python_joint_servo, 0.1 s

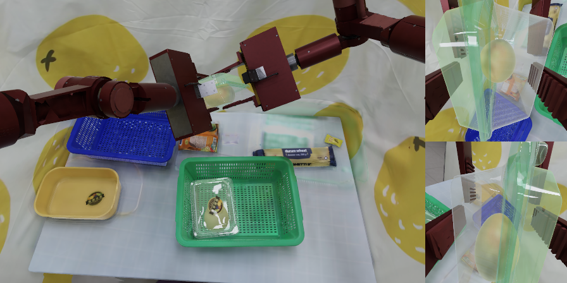R joints 39 100 -76 -63 65 -73 35, 514 -18 380, -17 89 -42, 76 39 51, 71. L joints 113 -94 -113 -104 -11 -7 -113, 497 16 385, 64 -37 -68, -77 -34 -54, 69. Camera 64 -19 890, 52 3 -86, 6 -100 0
right.servo_j([0.673, 1.750, -1.333, -1.106, 1.135, -1.269, 0.608])
right.gripper.move(0.071)
left.servo_j([1.971, -1.644, -1.979, -1.807, -0.200, -0.120, -1.972])
left.gripper.move(0.069)

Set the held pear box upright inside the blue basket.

right.servo_j([0.673, 1.750, -1.334, -1.106, 1.135, -1.270, 0.608])
right.gripper.move(0.092)
left.servo_j([1.972, -1.644, -1.978, -1.806, -0.199, -0.118, -1.970])
left.gripper.move(0.027)
